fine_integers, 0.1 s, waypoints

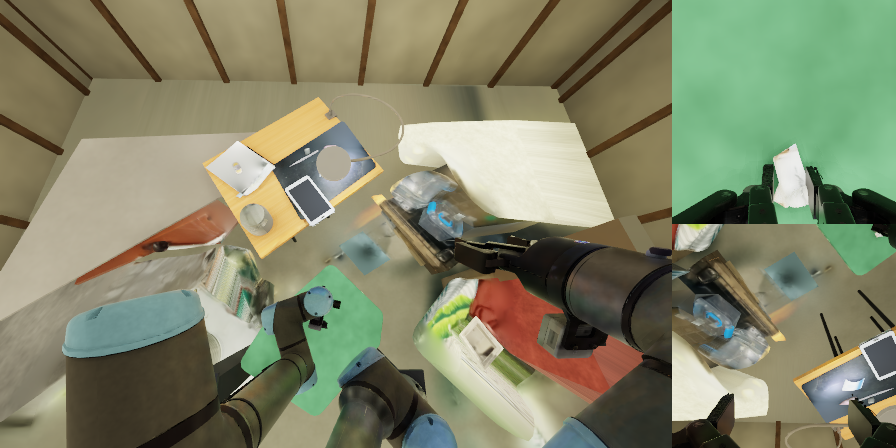R 373 -364 423, 47 1 -88, -1 100 0, 88. L 279 -77 -146, 0 -1 -100, 22 98 -1, 27. Camera 283 -106 789, 32 -2 -95, -1 -100 2
37290,-36391,42312,-174,26547,79,8760,27856,-7749,-14593,-3456,-31218,83,2715

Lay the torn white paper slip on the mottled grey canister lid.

37291,-36392,42317,-175,26546,78,8760,29865,-5752,-9678,-3594,-31199,-49,1
